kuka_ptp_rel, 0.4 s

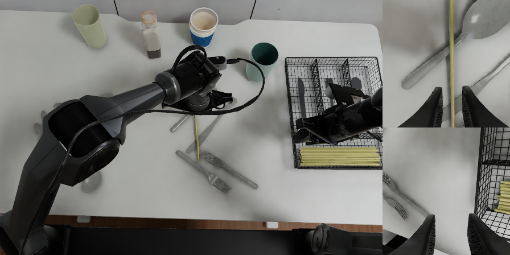R joints -16 89 -45 27 60 -33, 234 -274 121, -2 42 -91, -1 -91 -42, 28. L joints -47 128 -98 4 60 -55, 318 -24 75, 6 0 -100, 9 -100 0, 16. Camera -1 -1 845, 33 -1 -94, 1 -100 2

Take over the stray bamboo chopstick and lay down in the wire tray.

R: GRIP(28.5)
L: PTP_REL {A1 -0.01, A2 0.26, A3 0.17, A4 -0.03, A5 -0.42, A6 -0.02}
L: GRIP(17.0)
